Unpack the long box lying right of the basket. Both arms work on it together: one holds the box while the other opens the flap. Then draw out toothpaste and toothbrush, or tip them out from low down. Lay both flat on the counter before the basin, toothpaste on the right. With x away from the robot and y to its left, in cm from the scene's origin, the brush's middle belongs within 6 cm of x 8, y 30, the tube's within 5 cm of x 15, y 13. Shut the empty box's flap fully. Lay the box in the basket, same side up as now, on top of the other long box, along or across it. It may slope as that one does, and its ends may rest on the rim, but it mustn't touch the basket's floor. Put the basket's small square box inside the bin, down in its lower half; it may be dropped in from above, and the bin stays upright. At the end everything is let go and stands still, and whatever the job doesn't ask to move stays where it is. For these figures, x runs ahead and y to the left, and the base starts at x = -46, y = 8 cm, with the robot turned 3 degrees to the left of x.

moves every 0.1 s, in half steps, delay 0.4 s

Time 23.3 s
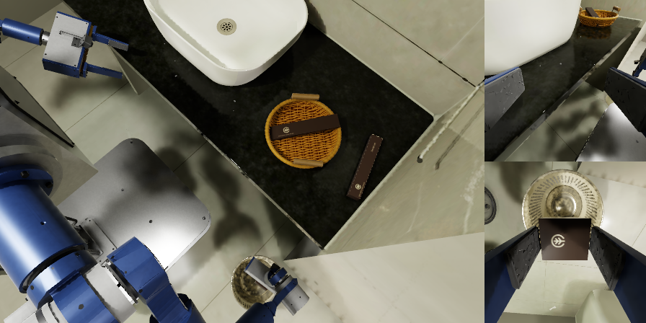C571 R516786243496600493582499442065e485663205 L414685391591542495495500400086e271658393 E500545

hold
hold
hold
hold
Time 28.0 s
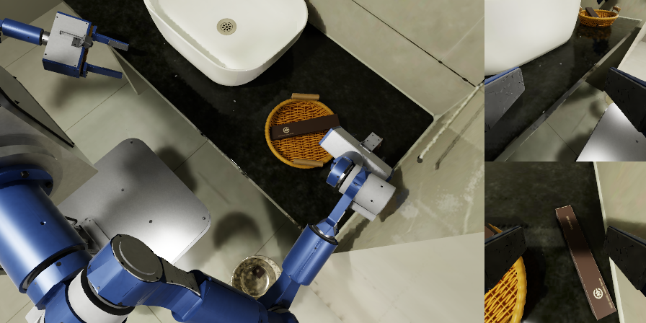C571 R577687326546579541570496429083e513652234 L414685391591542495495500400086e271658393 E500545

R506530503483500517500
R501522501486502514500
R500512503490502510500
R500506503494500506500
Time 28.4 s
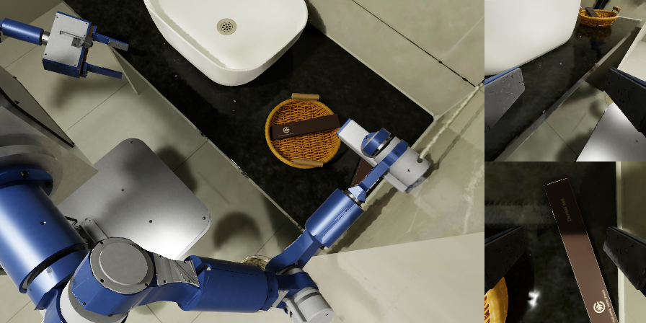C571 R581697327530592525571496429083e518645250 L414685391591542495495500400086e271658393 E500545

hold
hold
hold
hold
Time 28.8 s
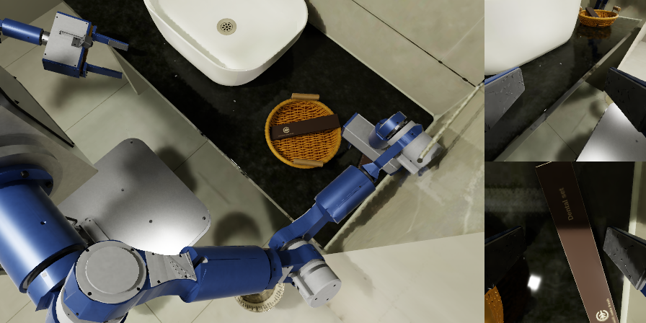C571 R581702327522596516570496429083e520640260 L414685391591542495495500400086e271658393 E500545

R500500500500500500460 L500500500500500500460
R500500500500500500460 L500500500500500500460
R500498500500500500460 L500498500500500500481
R500500500500500500460 L500498500500500500494
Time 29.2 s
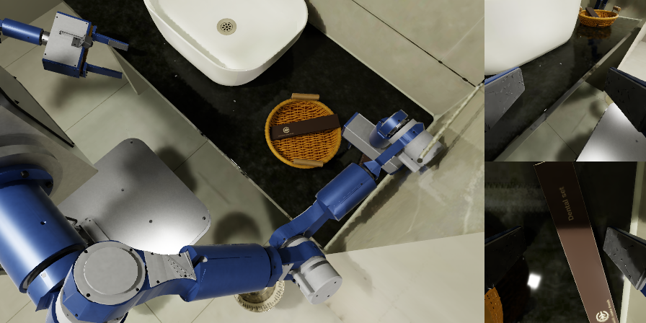C571 R581702327521597515571495429083e520639261 L414685391591542495495500400086e271658393 E500545

R500500500501500501469
R500500500500500500471
R500498500500500500471
R500498500500500500471
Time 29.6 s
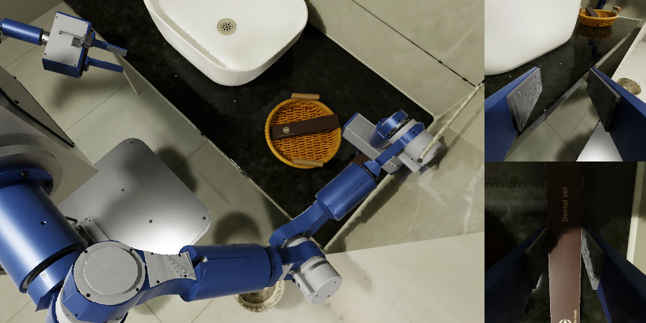C571 R581702327521597515571495430031e520639261 L414685391591542495495500400047e271658393 E500545

hold
hold
hold
hold
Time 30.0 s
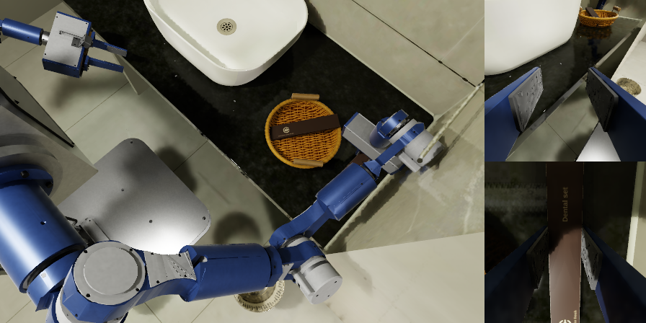C571 R581702327521597515571495430030e520639261 L414685391591542495495500400045e271658393 E500545

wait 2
R492488497500500492490 L510486501
R484478496499498482490 L520470503
R476460493499496470490 L533452504500504497500
R468450487497498466490 L544438507e556514563
R461428483497498475490 L558430513501502499500
R456410478497498483490 L569426519
R445408487499494493490 L576428515
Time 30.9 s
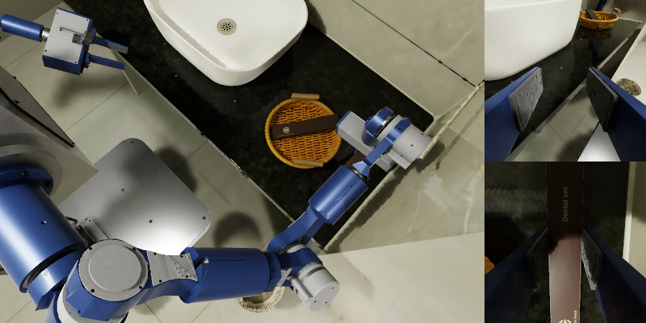C571 R579698328531594516571489430030e519642257 L416681391591542495495500400045e275660396 E500545

R435412497500490500490 L576434509499500499500
R414434518499482507490 L572444496497500500500
R398454536499474510490 L565452483496498501500
R388462543497470511490 L562460478494498503500e620524477
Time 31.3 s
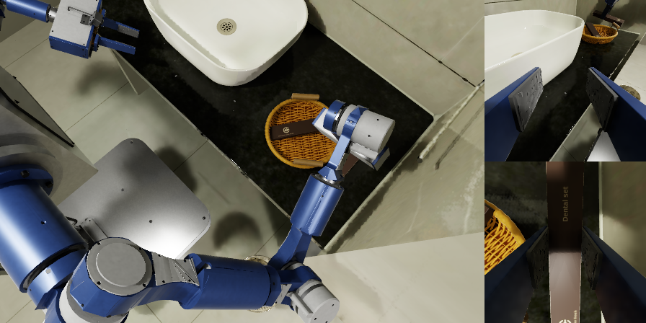C571 R569682324545588514569475432030e519644251 L429667394591541494493500400045e294664409 E500545

R387466545497470511490e486498562 L561464473494498503500e616522461
R385466546499470513490e480498568 L558464471492498503500
R382466549499470513490 L558464473492496503500
R385464549499470513490 L558466473493496504500e602494458
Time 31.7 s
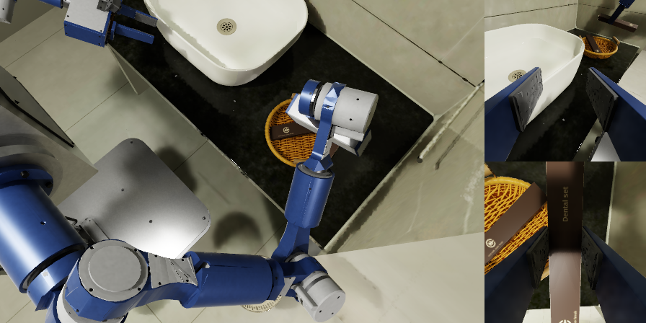C571 R550669328538590519579479443030e520640256 L444657392590542493494497400045e319668415 E500545

R385466546497468511490 L558464473494498503500e598494448
R382466549497468511490 L560464472493498501500
R384466548499470513490 L558466473493498504500
R388466546499470513490 L558468473493498504500e581474454
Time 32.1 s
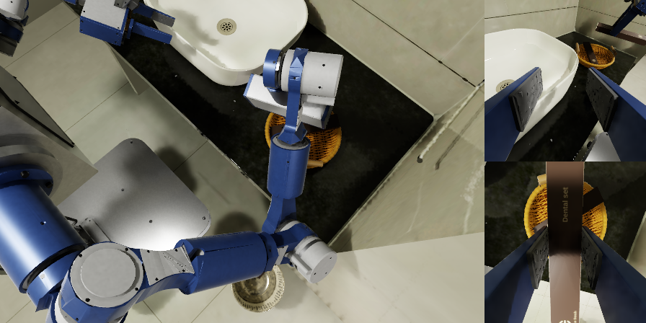C571 R526662338524594524592486462029e516639270 L456650386589545493497491400045e342669409 E500545

R389466545499470510490 L557470475494496503500e574476444
R416474532499478507490 L557480478494498503500
R443482522499486507490 L555492485
R470490513500492503490 L547500493
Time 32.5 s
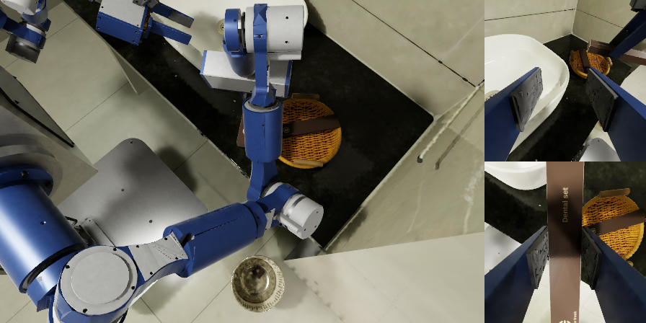C571 R501655348510596527599494485029e510635285 L469644380588548492499486401045e361665401 E500545

R491496503 L538510499e516498468
L525508500e512502463
L516502496
L507500499
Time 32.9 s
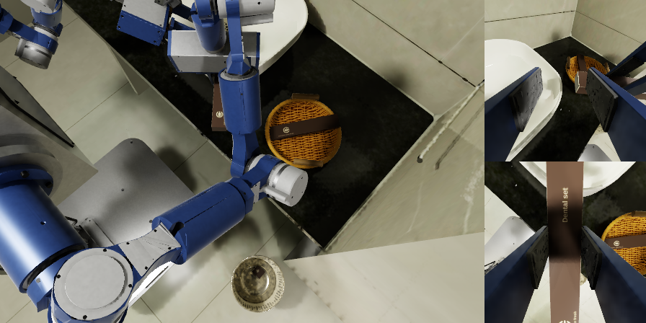C571 R485651354500597526600500499029e503632295 L480641377587549492500484401045e372661394 E500545

Re509494494
Re509494494
hold
hold
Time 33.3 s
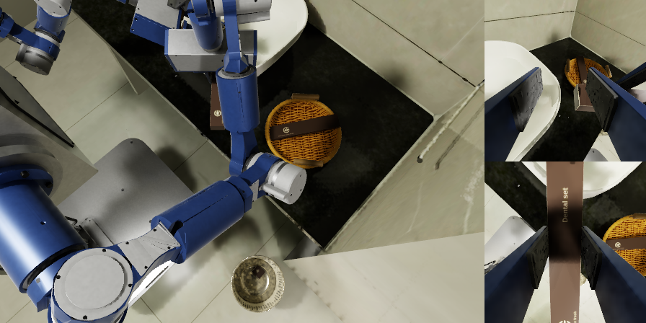C571 R484650354500596526600500500029e503631295 L485643376587549492500483401045e374660389 E500545

hold
L500502503
L499506504
L497506503
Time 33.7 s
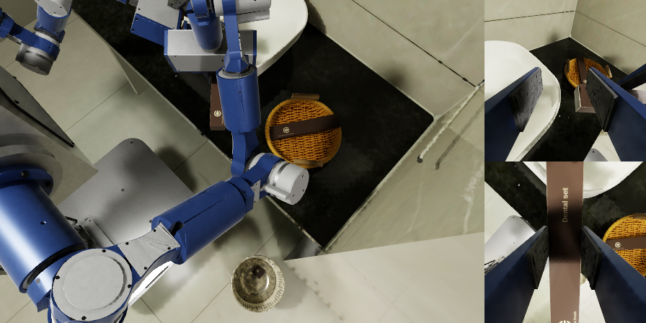C571 R484650354500596526600500501029e504631295 L485643376587549492500483401045e374661389 E500545

L497504503e499506482
L497506503e499506479
L497504503
L499506501
L500508500
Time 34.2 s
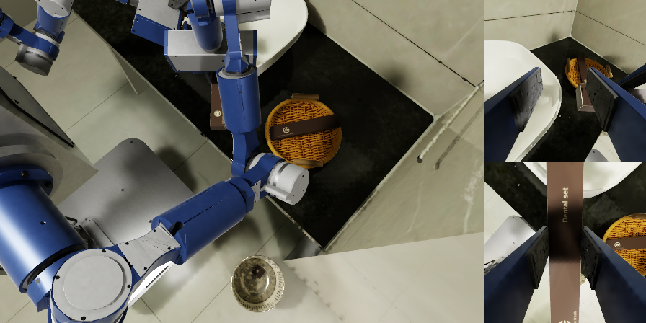C571 R484650354500596526600499501029e504631295 L485644377587549492500484401045e373661389 E500545

L500504500
L500504500e500504483
L500508500e499506479
L500506500
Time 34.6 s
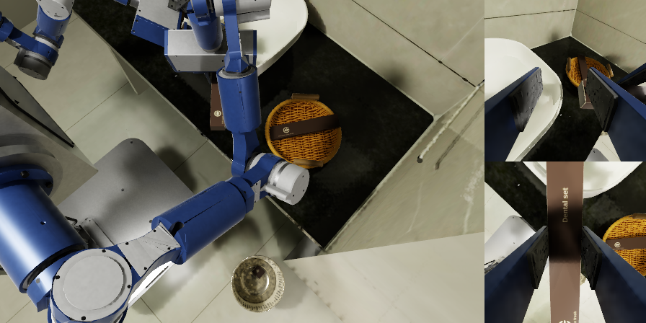C571 R484650354500596526600499501029e504631295 L485645377587549492500483401045e372662386 E500545

L500504500
L500506500
L500506500
L500500500
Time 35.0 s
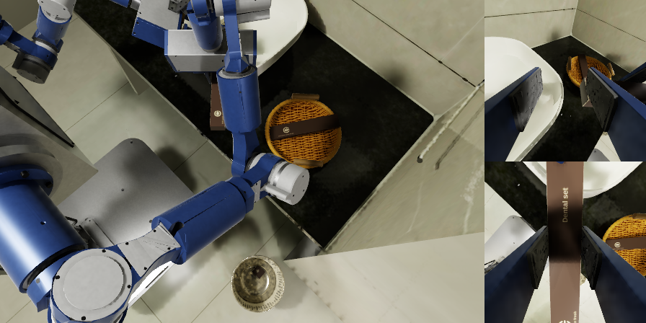C571 R484650354500596526600499500029e504631295 L485646378587549492500483401045e372663384 E500545

L500500500
hold
hold
L500500506
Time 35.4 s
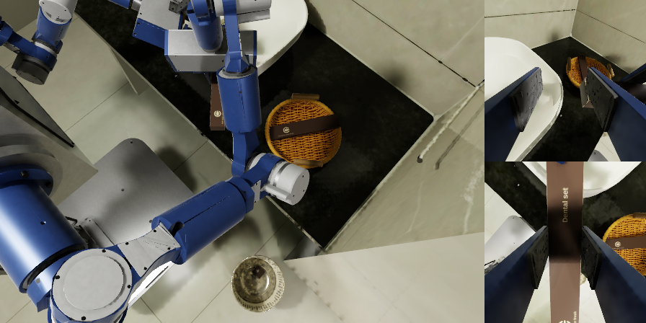C571 R484651354500597526600500500029e504631295 L485646377587548492500483401045e371664384 E500545

L500500508
L499502510
L500502511
L500502511
L500504511
L500514508
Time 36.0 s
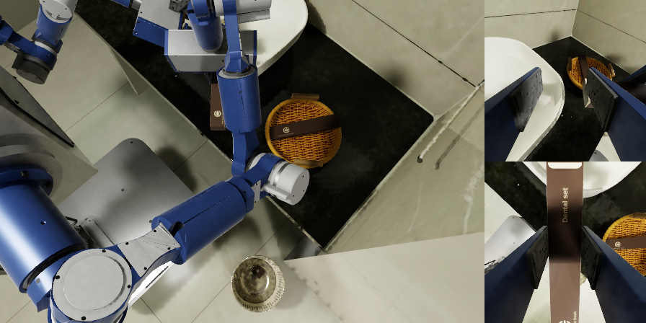C571 R484651354500597526600500500030e504631295 L485646378587548491500483401045e371664384 E500545

L500524503e487512487
L500516500e492508486
L500516503
L500520503
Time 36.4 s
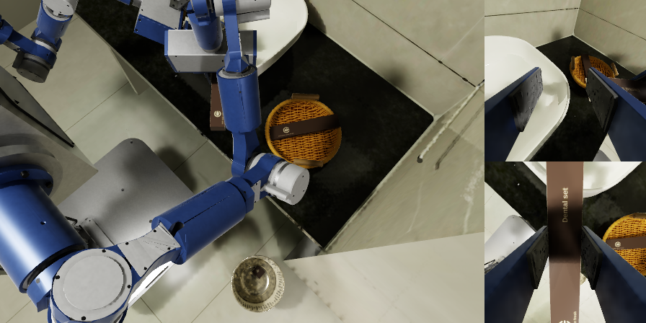C571 R484651354500597526600499500030e504631295 L485648381587549492500483401045e370664385 E500545

L500518500
L492510500
L484502501
L483500500
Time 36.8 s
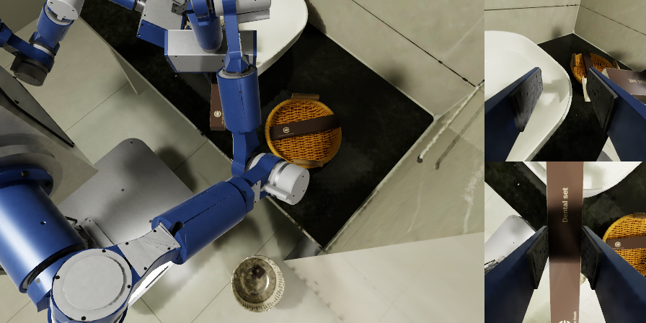C571 R484651354500597526600499500030e504631295 L485652381587549492500483401045e368666384 E500545

L490500499
L492500500
L489500500
L487500501
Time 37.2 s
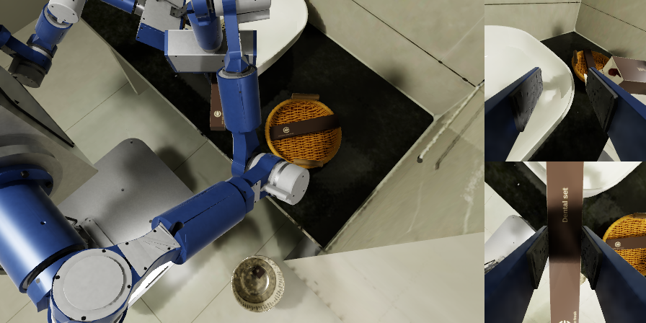C571 R484651354500597526600499500030e504631295 L483654382587549492500483401045e365668384 E500545

L489498500
L492500500e496504487
L492500500e497504486
L490498499
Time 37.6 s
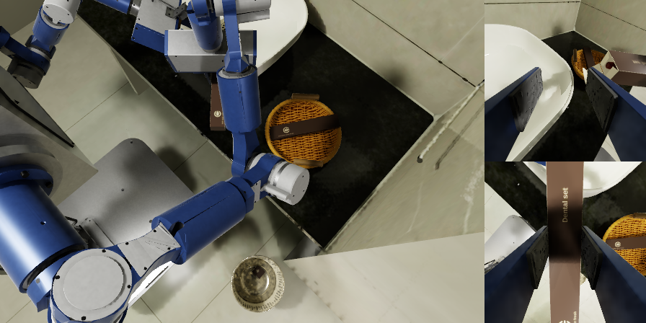C571 R484651354500597526600499500030e504631295 L481654382587549492500483401045e364669383 E500545

L492500500
L493500501
L494498500
L494500500
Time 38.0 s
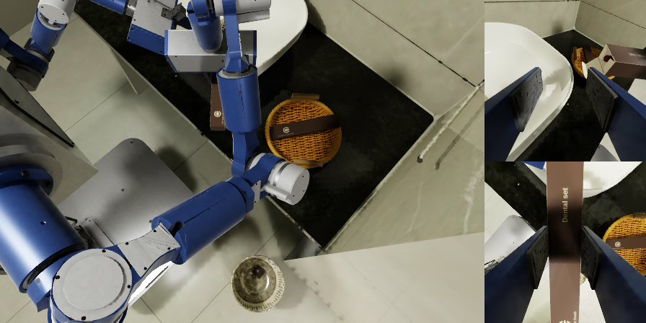C571 R484651354500597526600499500030e504631295 L478655382587549492500483401045e363669382 E500545

L492500500
L492498500
L492498500
L492500500e497504486
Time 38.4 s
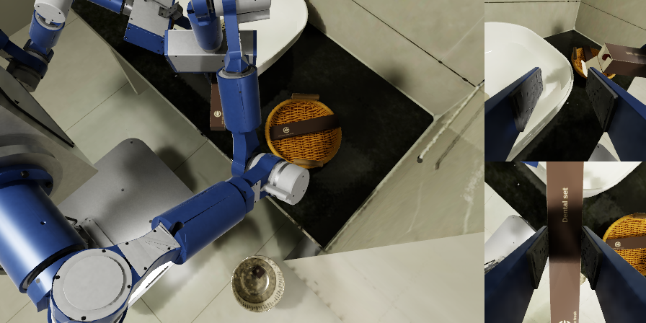C571 R484651354500597526600499500030e504631295 L477654382587549492500483401045e362670382 E500545

L494500500e499502484
hold
hold
hold
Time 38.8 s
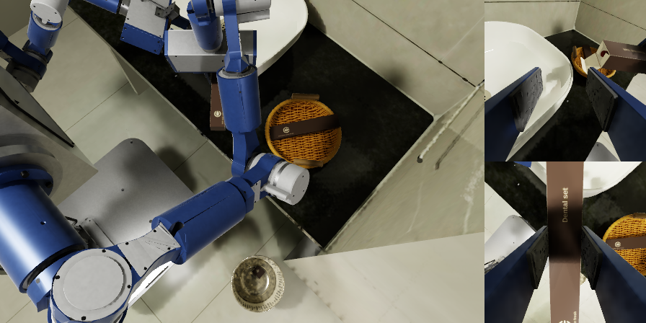C571 R484651354500597526600499500030e504631295 L475655382587549492500483401045e361670382 E500545

hold
R501508493497496500490 L484500507503502497500
R504516484494490500490 L467500513504506493500
R509532466490480499490 L433502524510512487500
R512546452484470499490 L404502533516516482500
R516556451483468497490 L394506541516514482500
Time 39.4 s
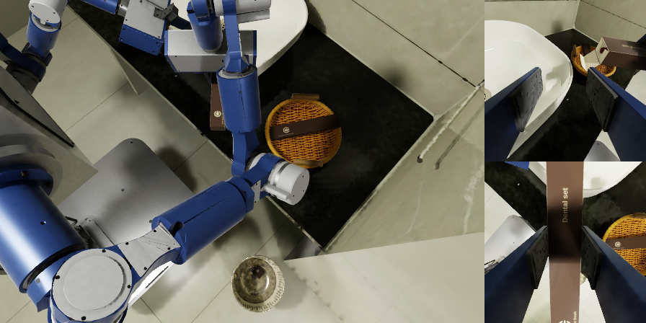C571 R484651354500597526600499501030e504631294 L474654382587548492500484401045e359672381 E500545

R519562453483470497490 L395510542513512485500
R523570463486474497490 L405516541509508492500
R526576472486478497490 L412520539504506496500
R528580478486480494490 L419520541
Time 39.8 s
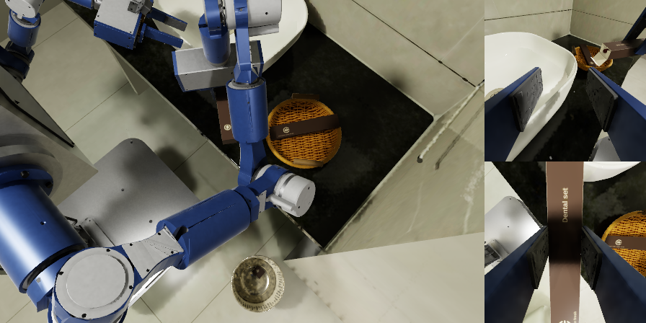C571 R486658347498598517598499519030e507634289 L458654388591539488489493401045e341676387 E500545

R530580482487480493490 L425520543
R526570486484484493490 L432520536
R523560489482486493490 L442518529
R510528499476492487490 L466510517e443468520
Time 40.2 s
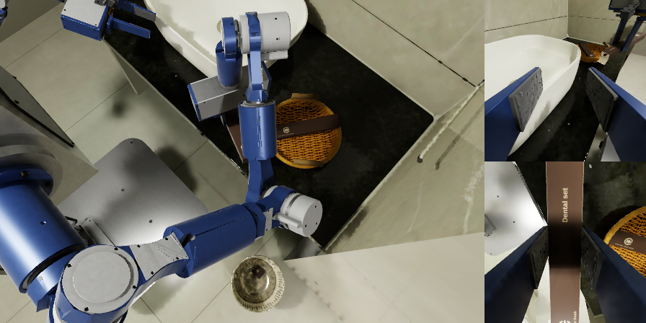C571 R491674339498600506592500539030e510638281 L438657397593533484483500401045e313676394 E500545

R499498507468498481490 L487504504e474482514
R494482511466498480490 L496502501
R493476513466498480490
R496482507479500487490
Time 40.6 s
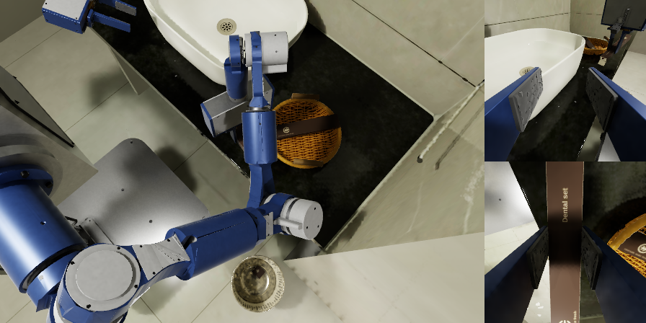C571 R496688336504600492587500549030e510639280 L425661404593534484483500401045e294669398 E500545

R497490503490500496490
R503496494
R506498489
R511500477
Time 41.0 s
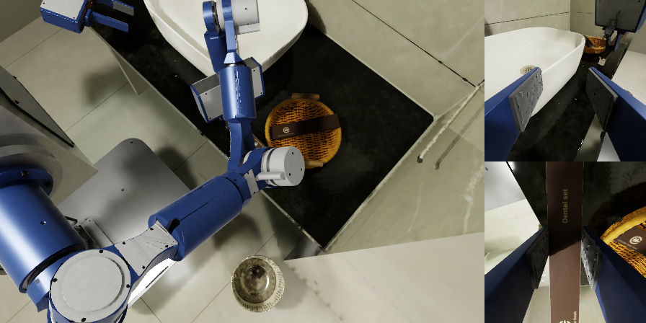C571 R495686338517594469587500550030e502631296 L424661405593534484483500401045e290667400 E500545

R519500470
R521500465
R521498465
R521500465
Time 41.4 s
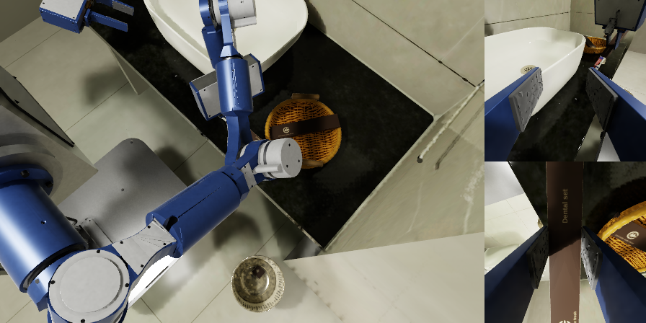C571 R496684337519592466586500550030e502629297 L424661405593534484483500401045e290667399 E500545

R521502465
R517506472511500506490
R513510476524500513490
R513514479532500519490
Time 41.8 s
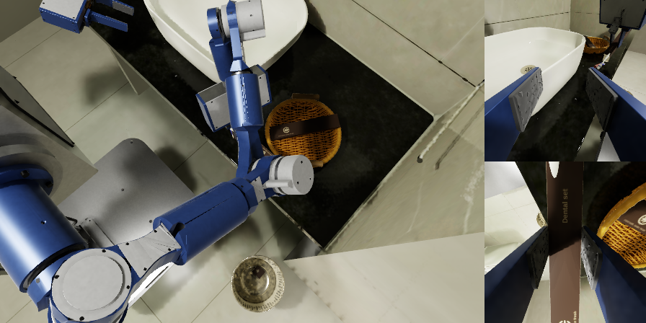C571 R501684330519592466586500551030e507632291 L424661405593534484483500401045e290667400 E500545

R510516485537500523490
R506498500535498521490
R497484514532494519490
R494482514521494513490 Le494494508
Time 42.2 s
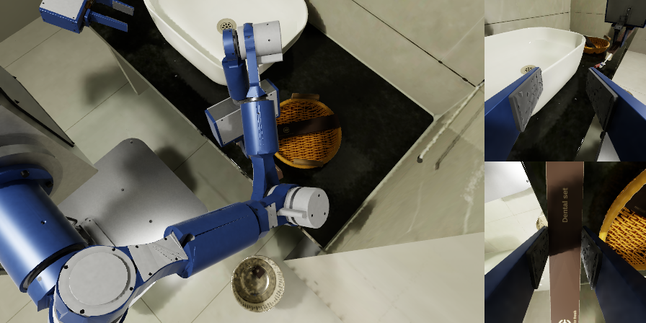C571 R504686324513597478586500551030e513636279 L424661405593534484483500401045e290667400 E500545

R499486510513496507490 Le494492508
R499494507506498503490
hold
hold
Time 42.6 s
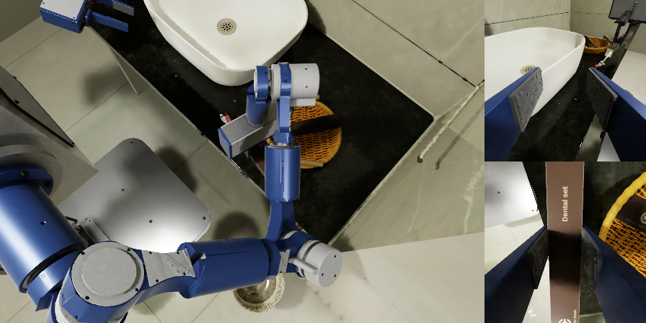C571 R504685325498600503585500553030e518640262 L424661405593534484483500401045e290667400 E500545

hold
hold
hold
hold
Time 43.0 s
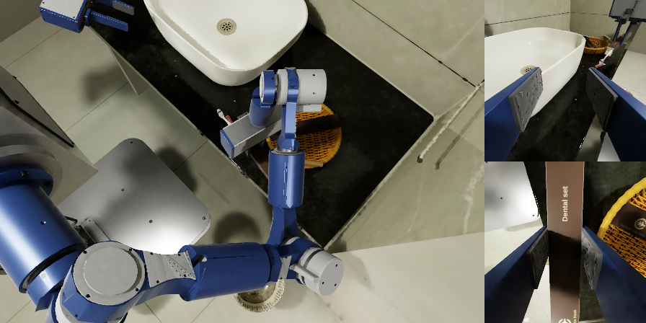C571 R503684326495600507584500555030e519641261 L424661405593534484483500401045e290667401 E500545

R491500511501498501490
R483500523
R464500547501492501490
R449502570501488501490
R440502582501488501490
R437502585501488501490
R436502586503486500490
R436502586503486500490
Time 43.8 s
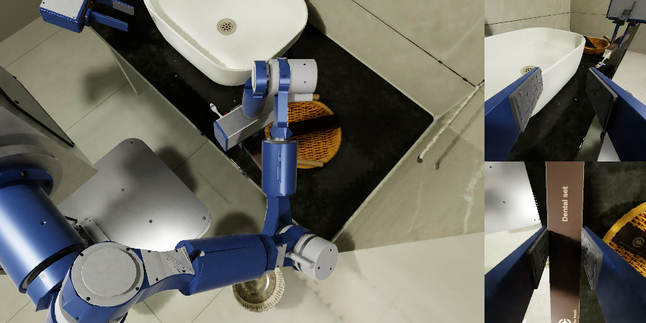C571 R498685333494600507582501558030e516641267 L424661405593534484483500401045e290666401 E500545

R437500582501488501490
R440502579499490499490
R449504565490492490490
R456504549482494482490
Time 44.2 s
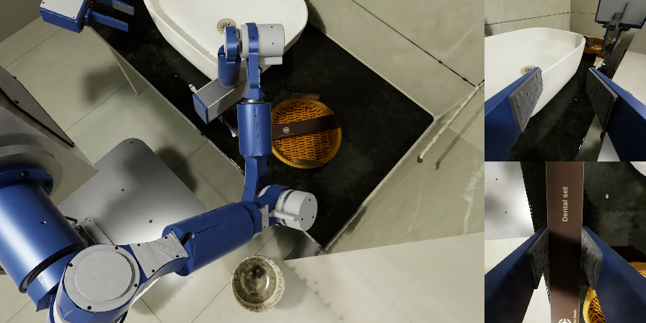C571 R485686351493599508576500565030e507639284 L424661405593534484483500401045e290666401 E500545

R467500532477498477490
R474494523475500474490
R489488511477498477490
R496484501482498482490
